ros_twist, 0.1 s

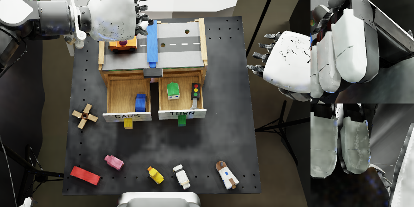R 412 -217 209, -12 31 -94, -51 -84 -21, 28, tips 39 99 68, 41 46 73, 22 74 4, 36 74 -10, 49 73 -28. L 569 91 205, 39 -10 -92, 7 -99 14, 68, tips 23 -117 86, 21 -24 89, 23 -73 23, 39 -70 12, 57 -68 2. Camera 129 -10 839, 35 4 -94, 0 -100 -5

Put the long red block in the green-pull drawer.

right_twist: {linear: {x: 0.000, y: 0.000, z: 0.000}, angular: {x: 0.00, y: 0.00, z: 0.00}}
right_gripper: {position: 0.035}
right_thumb: {thumb_x: 0.000, thumb_y: 0.000, thumb_z: 0.000}
right_index: {index_x: 0.000, index_y: 0.000, index_z: 0.000}
right_middle: {middle_x: 0.000, middle_y: 0.000, middle_z: 0.000}
right_ring: {ring_x: 0.000, ring_y: 0.000, ring_z: 0.000}
right_little: {little_x: 0.000, little_y: 0.000, little_z: 0.000}
left_twist: {linear: {x: 0.038, y: 0.028, z: -0.066}, angular: {x: 0.28, y: 0.27, z: -0.13}}
left_gripper: {position: 0.075}
left_thumb: {thumb_x: 0.000, thumb_y: 0.000, thumb_z: 0.000}
left_index: {index_x: 0.000, index_y: 0.000, index_z: 0.000}
left_middle: {middle_x: 0.000, middle_y: 0.000, middle_z: 0.000}
left_ring: {ring_x: 0.000, ring_y: 0.000, ring_z: 0.000}
left_little: {little_x: 0.000, little_y: 0.000, little_z: 0.000}
